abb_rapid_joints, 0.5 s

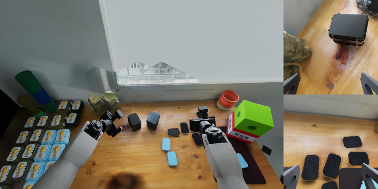R joints 7 -8 1 98 1 -40 0, 588 -275 169, 79 -7 -61, 2 -99 14, 89. L joints 2 34 -22 -96 -9 32 31, 580 218 157, 59 -32 -74, -73 -61 -31, 89. Torso joints -100. Base. Camera 161 59 901, 65 0 -76, 0 -100 -1
T_ROB_R: MoveAbsJ [6.9,-7.8,0.8,98.3,0.5,-39.7,-0.5], vmax, fine, tool0;
T_ROB_R: g_MoveTo 89.2;
T_ROB_L: MoveAbsJ [2.3,34.0,-21.5,-95.5,-8.6,32.2,30.7], vmax, fine, tool0;
T_ROB_L: g_MoveTo 88.9;
Set_torso [-100.0];
Set_base [0.0,0.0,0.0];

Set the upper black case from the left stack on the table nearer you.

T_ROB_R: g_MoveTo 89.8;
T_ROB_L: MoveAbsJ [12.2,39.0,-32.4,-91.3,-14.4,23.3,43.7], vmax, fine, tool0;
Set_base [-0.1,0.0,0.0];
